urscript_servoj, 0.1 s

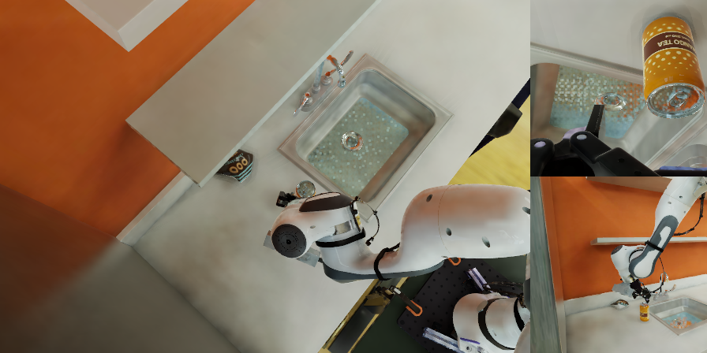R joints 0 21 18 -124 -51 130 123, 551 76 148, 16 -47 -87, 94 34 -1, 87. Camera 450 356 1224, 21 -23 -95, -75 -66 0
servoj([-0.0028, 0.3594, 0.3136, -2.1631, -0.8967, 2.2731, 2.1549])
rq_move(0)

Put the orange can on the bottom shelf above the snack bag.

servoj([0.0067, 0.3654, 0.3057, -2.1546, -0.9173, 2.2802, 2.1750])
